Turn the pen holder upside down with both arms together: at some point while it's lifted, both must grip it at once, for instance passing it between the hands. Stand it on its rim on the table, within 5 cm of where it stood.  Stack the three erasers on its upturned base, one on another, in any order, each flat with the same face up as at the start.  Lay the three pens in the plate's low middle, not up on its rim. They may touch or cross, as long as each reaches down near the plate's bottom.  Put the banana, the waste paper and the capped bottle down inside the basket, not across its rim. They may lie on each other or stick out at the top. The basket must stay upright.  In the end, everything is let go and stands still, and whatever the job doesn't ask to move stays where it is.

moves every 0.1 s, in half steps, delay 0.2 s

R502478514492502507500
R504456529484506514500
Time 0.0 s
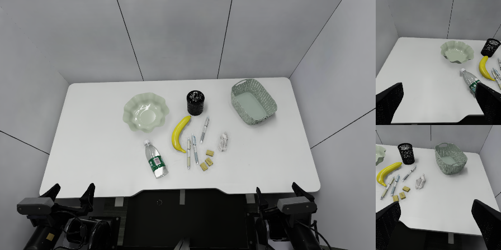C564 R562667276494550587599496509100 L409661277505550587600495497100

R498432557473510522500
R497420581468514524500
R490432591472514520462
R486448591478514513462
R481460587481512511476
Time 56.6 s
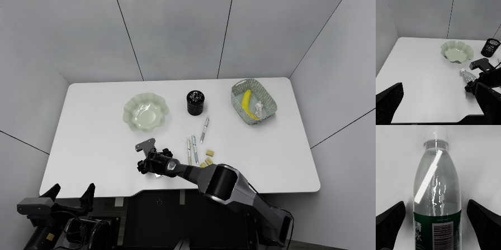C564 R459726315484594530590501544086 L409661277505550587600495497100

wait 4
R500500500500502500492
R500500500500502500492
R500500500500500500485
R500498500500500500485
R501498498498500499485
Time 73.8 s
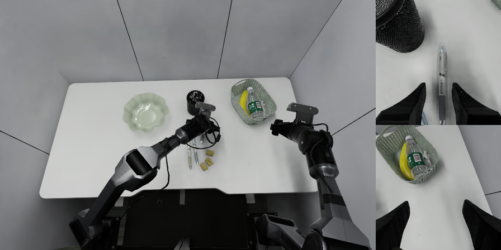C564 R585676330514581556597501475073 L511720353511592536595500469034

R495510497 L509494500
R496510498 L509492500
R496510498 L509492500
R495510497 L507494499
R495510497 L508494497
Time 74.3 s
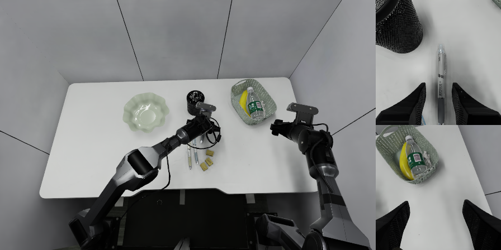C564 R585676330514581556597501475073 L512720353512592536595500469034

R496510498 L508494497
R496510498 L508494497
R495510497 L505494498
R495510497 L505494498
R496510498 L505494498
R495510497 L505494498
R495510497 L505494498
R496512498 L505494498
R496512498 L506510501
R495510497 L507524504500502500500
R496510498 L508530506
R496510498 L508528506
R495512497 L508520506
R495510497 L505512507
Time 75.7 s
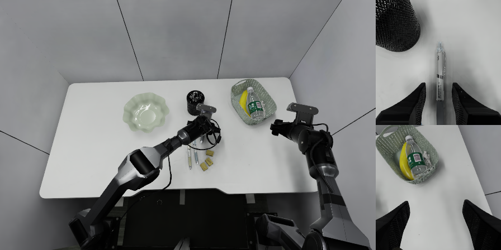C564 R585676330514581556597501475073 L512725353511593536595501469034

R496510498 L505510507
R496510498 L505510507
R495512497 L502514505
R495510497 L500516504
R495510497 L500510504
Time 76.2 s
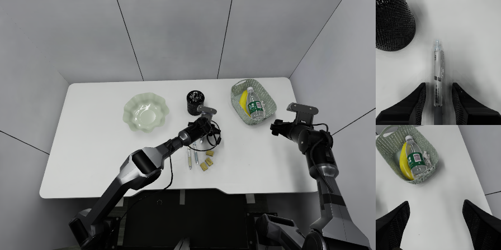C564 R585676330514581556597501475073 L513728353512593536595500468034

R496512498 L497508505
R495512497 L496506503
R496510498 L496506503
R496510498 L496506503
R495510497 L496506503
R495510497 L496506503
R496512498 L496506503
R496510498 L496506503
R495510497 L496506503
R496512498 L496506503
R496512498 L496506503
R495510497 L496506503
R495510497 L496506503502500501495
R495510497 L496506503502500501495
R496510498 L497506501500500500490
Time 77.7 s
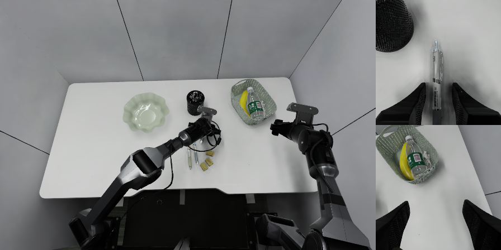C564 R585676330514581556597501475073 L514729353513592537595500468033

R496512498 L496506498500500500490
R496510498 L496506498499500502490
R496510498 L495506497499500502490
R496510498 L495504497497498501491
R496510498 L496506496497498501493
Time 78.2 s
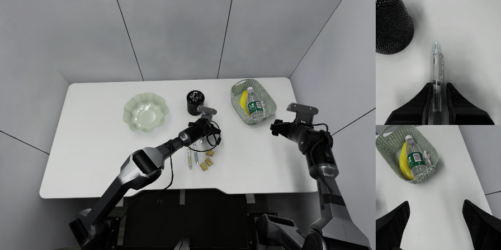C564 R585676330514581556597501475073 L514729354513592538595500467016

R496510498 L496506496497500501494
R496508498 L495506497497498501495
R496508498 L495506497497500501495
R496508498 L495476497499500502505
R496508498 L495448497500500500500
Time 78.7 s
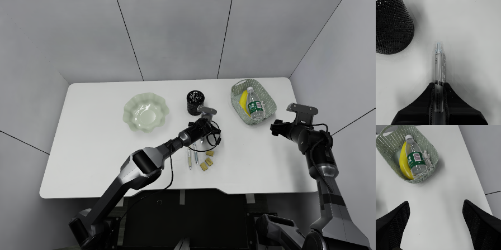C564 R585676330514582556597501475073 L514729354513592538595500468010

R496508498 L496406496
R496508498 L496366496502500496500
R498506499 L487346498
L479340501502498496500
L445366508500496500500
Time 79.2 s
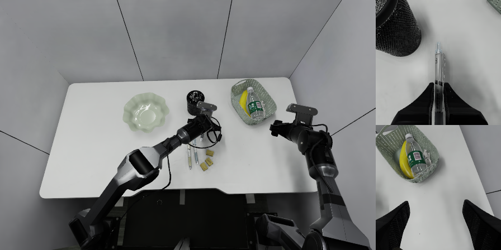C564 R585677329514582556597501475073 L513714354513592538595500468011

L410392515496494503500
L396432520496494503500
L393464523494494504500
L402484518494496504500
L438490512
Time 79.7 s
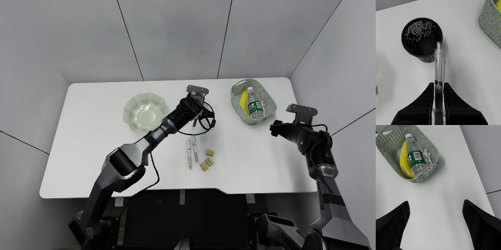C564 R585677329513582556597501475073 L501695357512592538596500471011

L444492510
L438496512499500497500
L425500516498500499500
L443496516
L441500515500498500500
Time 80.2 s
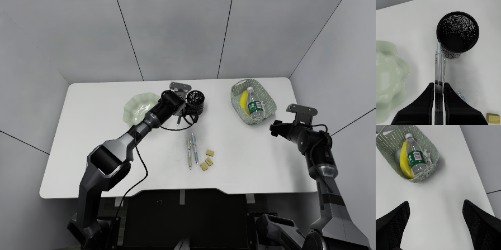C564 R585677329513582556597502474073 L484696360509593535596501474011

L436506517
L427510517498498499500
L446506514
L444508514
L438514516501500498500
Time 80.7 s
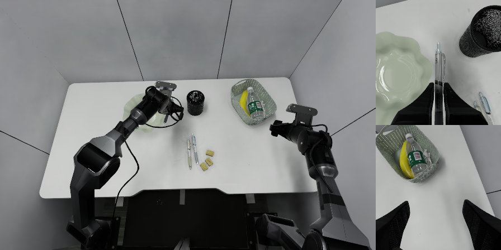C564 R585677329513582556597502474073 L469699364507594533597501477011

L431522517501500498500
L449514513
L446518514501498498500
L444524514499498497500
L438532516
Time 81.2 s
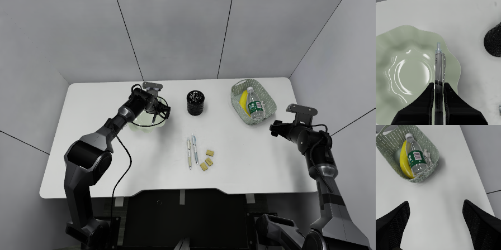C564 R585677329513582556597501475073 L458704366506595532598501478011

L454522513
L459536511498498499500
L464544509
L470550507
L470548505
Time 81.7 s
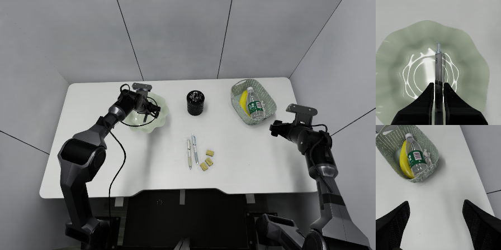C564 R585677329513582556597501475073 L447711369506595531598501480011

L477536506498498499500
L487528504
L495524502
L499522502
L500520500
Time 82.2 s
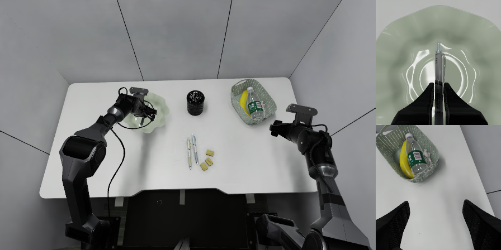C564 R585677329513582556597501475073 L442719370505595530598500481011

L498520499
L498520499
L498520499
L499516497
L497510496
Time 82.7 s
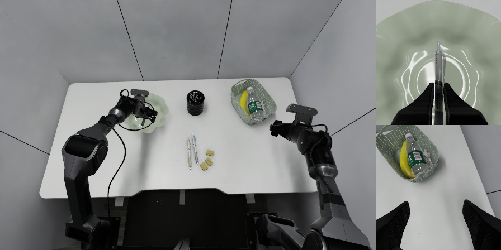C564 R585677329513582556597501475073 L442722370506595531598500481011

L497506496
L499504497
L499504497
L499504497
L499504497
L499502497
L499502497
L499502497
L499502497
L499502497
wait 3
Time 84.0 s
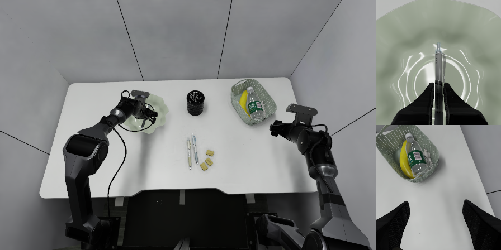C564 R585677329513582556597501475073 L443724370506595530598500481011

hold
hold
L500500500500500500514
L500500500500500500510
L500500500500500500505
hold
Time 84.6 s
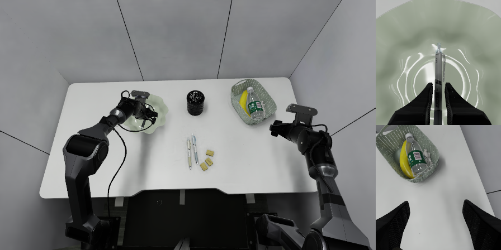C564 R585677329513582556597501475073 L443724370506595530598500481021

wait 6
L502472496
L505446494
L528424471495496497500
L551408452490494497500
L570420441491494496500
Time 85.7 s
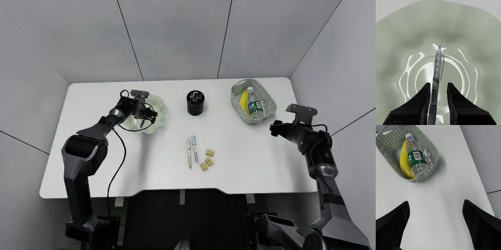C564 R585677329513582556597501475073 L442721369506595529598500481020

L576438437491492496500
L571454439492492498500
L566470435491492500500
L561480432490492502500
L561484432490494502500
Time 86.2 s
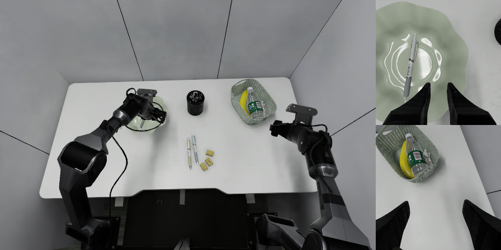C564 R585677329513582556597501475073 L457708358508597524599496485020

L561488432490492502500
L562490433492492503500
L561492432494492504500
L561498432494492504500
L560502434493492505500
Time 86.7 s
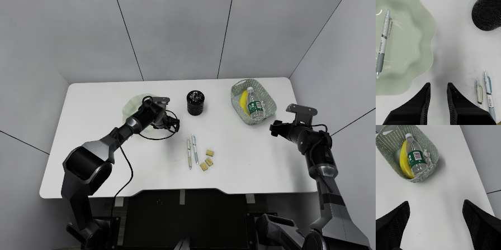C564 R585677329513582556597501475073 L471707345507598519599495490020

L559504435493492505500
L558514437493492505500
L556522441495492506500
L554524446496492504500
L539514461498494504500
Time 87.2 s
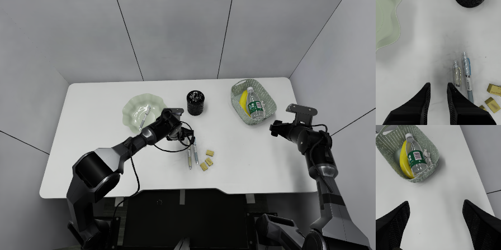C564 R585677329513582556597501475073 L483708333505599516600496494020

L529518474500496504500
L521522486
L517524488500496504500
L514522489
L515516492
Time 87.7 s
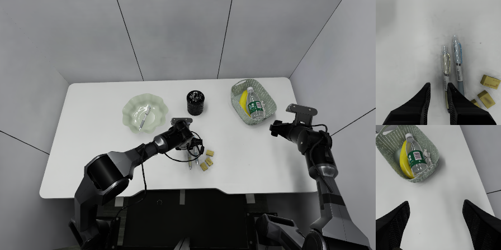C564 R585677329513582556597501475073 L490715326502599513600499497020

L516512495
L517510497
L515510496
L513512496502498501500
L511510496
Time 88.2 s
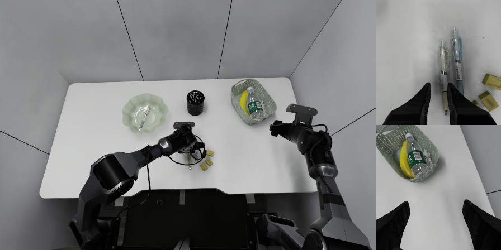C564 R585677329513582556597501475073 L492718324501599513600500498020

L510506498
L508500502
L507496504
L507494504
L507494504
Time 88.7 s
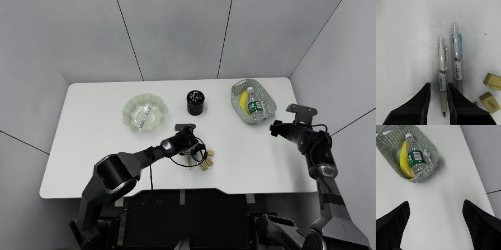C564 R585677329513582556597501475073 L492720323500599512600500499020

L507494504
L507494504
L505496503
L504498502
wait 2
L503514499500496500500
L505526498
L508532497500492500500
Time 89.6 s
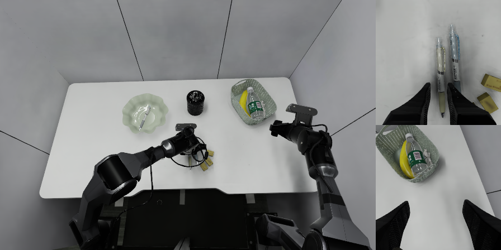C564 R585677329513582556597501475073 L493720323500599513600500499020

L506528496500494500500
L504522497
L503518499
L501520498
L499520497
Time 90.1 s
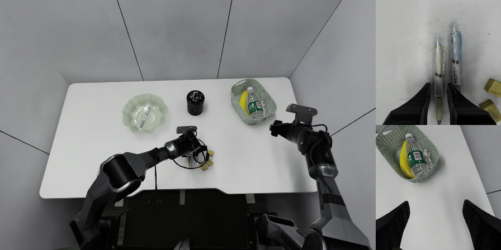C564 R585677329513582556597501475073 L494725323499599513600500503020

L499520497
L497520496
L496516496
L494512495
L494508495
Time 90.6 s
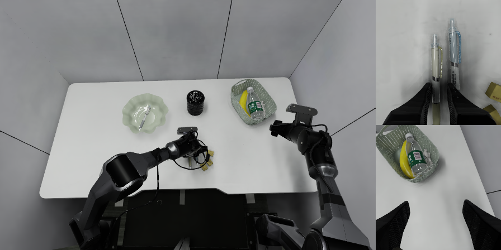C564 R585677329513582556597501475073 L495728323500599514600499503020

L494506495
L494506495
L494506495
L494506495
L494506495
L494506495
L496504496
L496504498
hold
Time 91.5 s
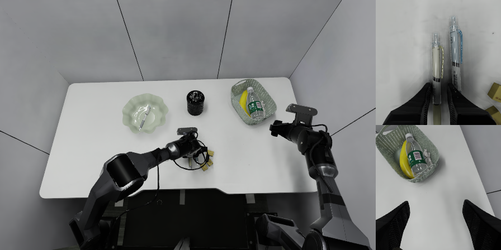C564 R585677329513582556597502475073 L495729323500599514600500503020

hold
L498502499500498500495
L498502499500498500495
L498502499500498500491
L496502498500500500492
L496502498500500500494
L498502499500500500495
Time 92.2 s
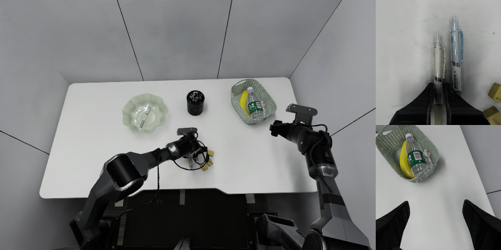C564 R585677329513582556597502475073 L495729323500599514600500504012

L498502499500500500495
L496502498499500502495
L496474500500502500505
L492446503
L474414521500506500500
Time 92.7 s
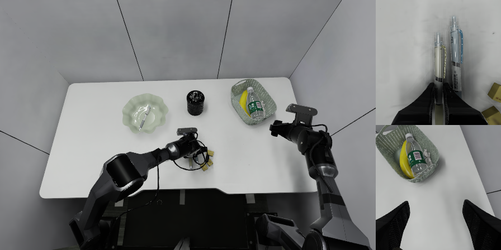C564 R585677329513582556597502475073 L495729323500599514600499503010

L458388539501510498500
L442384563502514496500
L430388577504514497500
L432408573504512497500
L438426565504512497500
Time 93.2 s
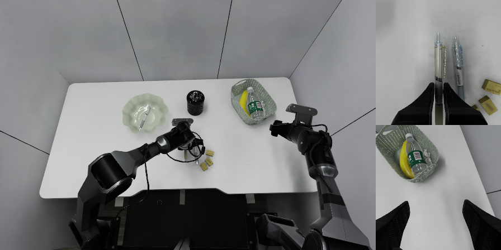C564 R585677329513582556597502475073 L487712331502599516600499496010

L443436561504510497500
L465452539502508496500
L462456541504508497500
L456456547504508497500
L448452559504510496500
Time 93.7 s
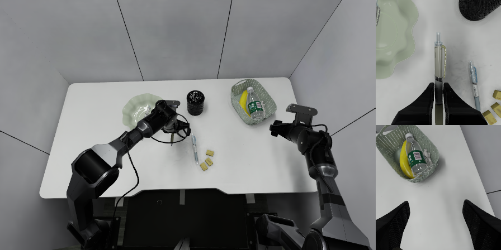C564 R585677329513582556597502475073 L476703342503598517600498490010

L460458545504506497500
L457464546504508497500
L453470550505508498500
L445470562505510498500
L457480546504506497500
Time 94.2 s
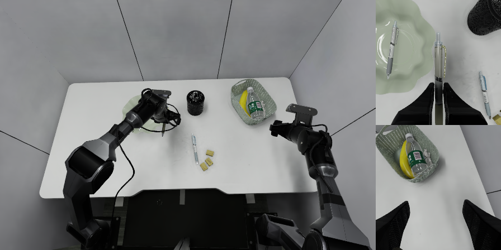C564 R585677329513582556597502475073 L468698351505598519599498484010

L456492547503508499500
L453502550503508499500
L447508561505510498500
L447524561507510499500
L452538561508510497500
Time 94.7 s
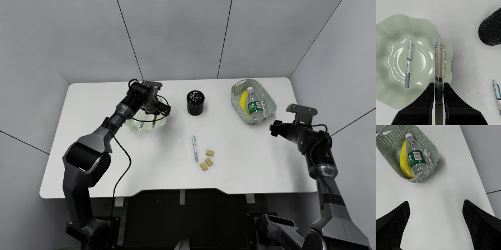C564 R585677329513582556597502475073 L457698362505598520598499479010

L459546560510510498500
L474556547510510498500
L485556535510510498500
L492552525510508498500
L494544517508506497500
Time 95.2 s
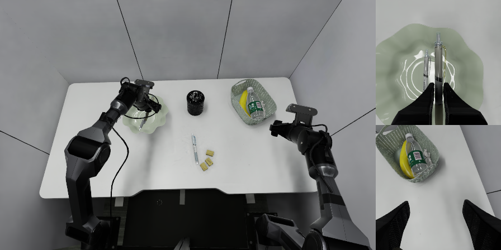C564 R585677329513582556597502475073 L448710371506597523596500474010

L493534514506504496500
L496526513505502498500
L496520512
L497516510
L496514509
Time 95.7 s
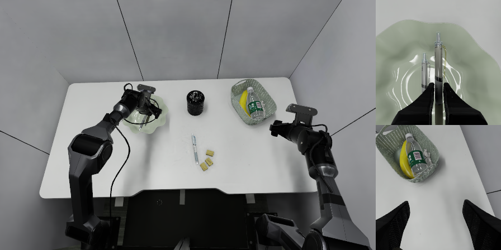C564 R585677329513582556597502475073 L448718372507596525595501470010

L496512507
L495514506
L495514506
L495508506
L495502506
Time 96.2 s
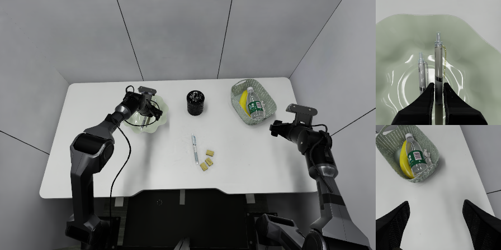C564 R585677329513582556597502475073 L449722372507596526595501470010

L495498506
L495498506
L495498506
L496498507
L497498505
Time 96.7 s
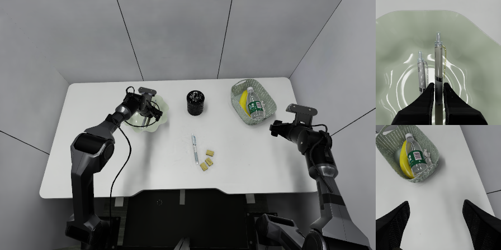C564 R585677329513582556597502475073 L448723372507596526595501470010

L497498505
L497496505
L497496505
L497496505
L497496505
L497496505
L497496505
L500498504
L501498503
L501498503
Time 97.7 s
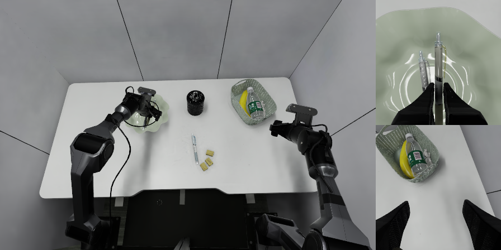C564 R585677329513582556597502475073 L448723372507596526595501470010

L501496503
L501496503501500498514
L503496504501500498510
L504498502501500498505
L504498502
L504496502
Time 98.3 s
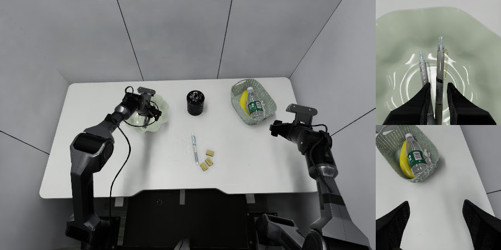C564 R585677329513582556597502475073 L447723373507596526595501470020

L504496502
hold
hold
L502498501
L502498501
L502498501
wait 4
L505472498
L507446495500498500500
L531422473497492501513
L553406452496486500513
